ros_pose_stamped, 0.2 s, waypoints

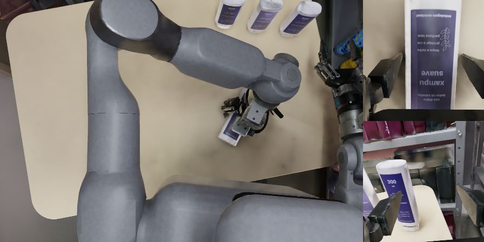R 452 -244 179, 96 18 -23, 17 -98 -4, 73. L 236 -40 18, -26 11 -96, 37 93 1, 71. Camera 146 117 1045, 7 0 -100, 11 -99 0
right_pose: {position: {x: 0.4516, y: -0.2442, z: 0.1793}, orientation: {x: -0.783, y: -0.058, z: -0.615, w: 0.069}}
right_gripper: {position: 0.0726}
left_pose: {position: {x: 0.2355, y: -0.0395, z: 0.0177}, orientation: {x: -0.187, y: -0.972, z: -0.030, w: 0.139}}
left_gripper: {position: 0.0712}

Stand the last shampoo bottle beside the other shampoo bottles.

right_pose: {position: {x: 0.4517, y: -0.2440, z: 0.1795}, orientation: {x: -0.783, y: -0.058, z: -0.615, w: 0.069}}
right_gripper: {position: 0.0731}
left_pose: {position: {x: 0.2353, y: -0.0402, z: 0.0173}, orientation: {x: -0.188, y: -0.972, z: -0.030, w: 0.138}}
left_gripper: {position: 0.0291}
